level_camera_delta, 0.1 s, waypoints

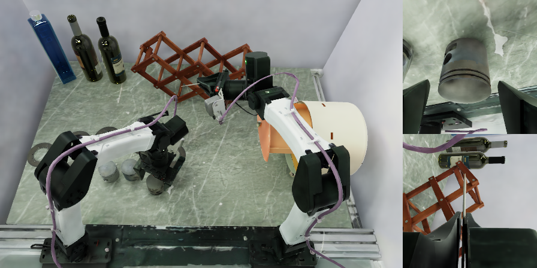R 25 658 579, -94 27 21, -21 -94 26, 2. L -113 889 361, -2 100 -1, 91 1 -42, 81. Camera 944, 4 85 52, 100 -4 0

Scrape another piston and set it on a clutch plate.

R500500500501500500498 L500500500500500499501
